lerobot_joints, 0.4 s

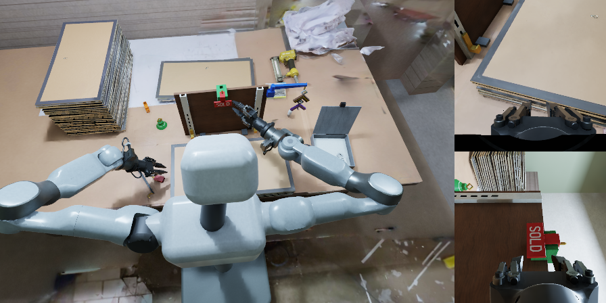R joints 39 4 -87 126 -11 -2 14, 516 -121 309, 75 66 2, -2 0 100, 50. L joints 79 27 -21 -119 -63 5 36, 344 226 87, 15 -60 -79, -97 -25 0, 27. Camera -193 -37 1215, 47 -3 -88, -9 -100 -1
{"right_j1.pos": 38.5, "right_j2.pos": 3.7, "right_j3.pos": -87.2, "right_j4.pos": 126.4, "right_j5.pos": -10.6, "right_j6.pos": -1.5, "right_j7.pos": 13.8, "right_grip.pos": 56, "left_j1.pos": 78.6, "left_j2.pos": 26.7, "left_j3.pos": -21.5, "left_j4.pos": -118.9, "left_j5.pos": -62.5, "left_j6.pos": 4.7, "left_j7.pos": 35.8, "left_grip.pos": 30}

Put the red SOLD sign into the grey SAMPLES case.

{"right_j1.pos": 38.3, "right_j2.pos": 5.5, "right_j3.pos": -87.3, "right_j4.pos": 125.3, "right_j5.pos": -10.2, "right_j6.pos": -1.6, "right_j7.pos": 14.4, "right_grip.pos": 56, "left_j1.pos": 78.6, "left_j2.pos": 26.7, "left_j3.pos": -21.5, "left_j4.pos": -118.9, "left_j5.pos": -62.5, "left_j6.pos": 4.7, "left_j7.pos": 35.8, "left_grip.pos": 30}
